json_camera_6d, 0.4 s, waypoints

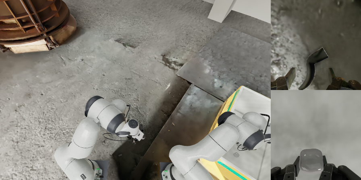R 880 465 1236, -22 65 73, 54 70 -47, 46. L -24 429 1322, -2 56 83, 19 81 -55, 70. Camera 1353, 2 -57 -82
{"right": {"position": [0.880, 0.465, 1.236], "rotation": [0.815, -0.290, 0.502, 0.538, 0.700, -0.470], "gripper": 0.046}, "left": {"position": [-0.024, 0.429, 1.322], "rotation": [0.982, -0.145, 0.123, 0.189, 0.813, -0.551], "gripper": 0.070}}

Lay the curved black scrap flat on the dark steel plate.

{"right": {"position": [0.880, 0.465, 1.236], "rotation": [0.815, -0.289, 0.502, 0.537, 0.701, -0.469], "gripper": 0.006}, "left": {"position": [-0.024, 0.432, 1.325], "rotation": [0.982, -0.144, 0.123, 0.188, 0.812, -0.553], "gripper": 0.070}}
